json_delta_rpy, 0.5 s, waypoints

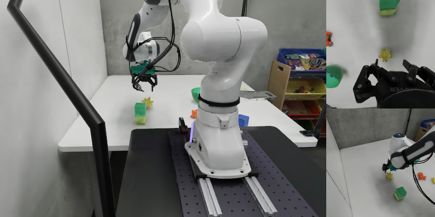R 670 237 121, 12 0 -99, 19 98 2, 88. Camera -608 197 555, 92 -5 -40, -5 -100 0

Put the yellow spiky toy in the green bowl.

{"arm": {"position": {"x": 10.9, "y": -11.3, "z": -5.8}, "rotation": {"roll": -1.8, "pitch": -1.1, "yaw": -1.7}}}
